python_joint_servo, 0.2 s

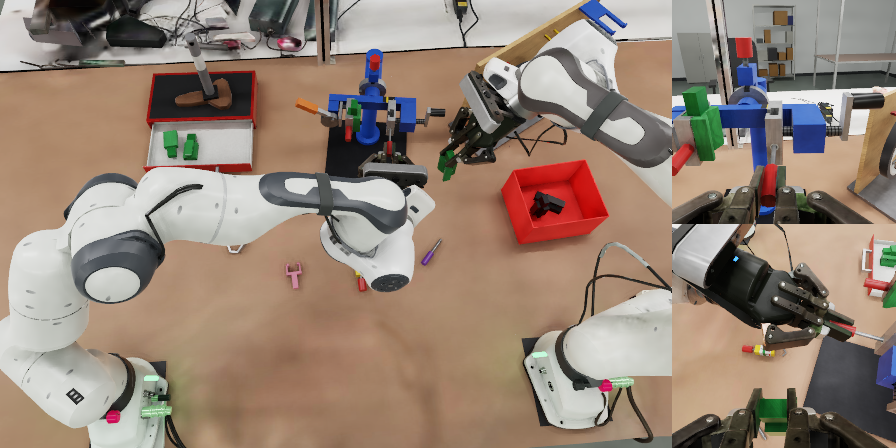R joints 18 -20 1 -134 40 112 -99, 380 -238 360, -14 58 -80, 97 22 0, 25. L joints -41 35 -39 -99 107 106 -120, 435 -123 313, 96 -13 -26, -14 -99 0, 14. Camera -164 24 1267, 41 -2 -91, -6 -100 -1
right.servo_j([0.318, -0.346, 0.016, -2.333, 0.702, 1.951, -1.725])
right.gripper.move(0.025)
left.servo_j([-0.708, 0.605, -0.687, -1.727, 1.869, 1.850, -2.100])
left.gripper.move(0.014)

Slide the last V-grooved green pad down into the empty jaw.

right.servo_j([0.319, -0.307, 0.031, -2.193, 0.693, 1.900, -1.619])
right.gripper.move(0.000)
left.gripper.move(0.000)
